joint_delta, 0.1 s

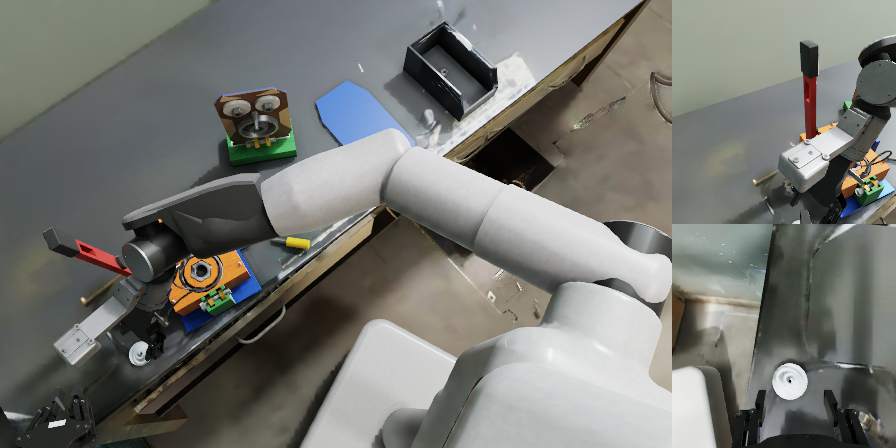R joints 72 8 -90 -51 44 37 38, 531 102 60, 12 49 -86, 97 -24 0, 55. L joints -67 75 79 -104 -71 17 -23, 506 192 231, 56 -66 -50, -76 -65 0, 18. Camera 193 22 965, 16 -28 -95, -87 -49 0

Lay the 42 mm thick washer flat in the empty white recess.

R482462491558493475502501 L500500500500500500500499
